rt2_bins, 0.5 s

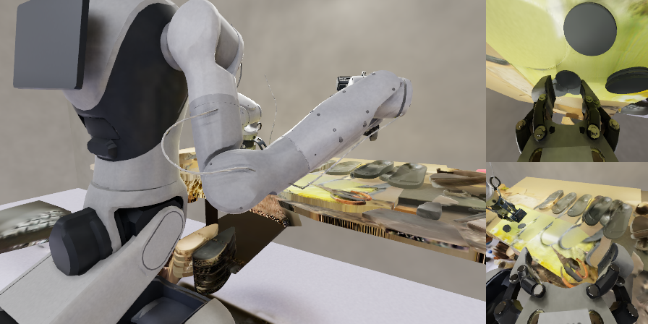R 352 -444 193, 88 37 -30, 37 -93 -5, 126. L 500 -16 19, 27 19 -94, -95 21 -23, 48. Camera -410 -588 235, 83 54 -17, 54 -84 -1

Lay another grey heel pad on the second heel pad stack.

0 128 128 128 128 128 128 0 127 128 127 128 127 128 198
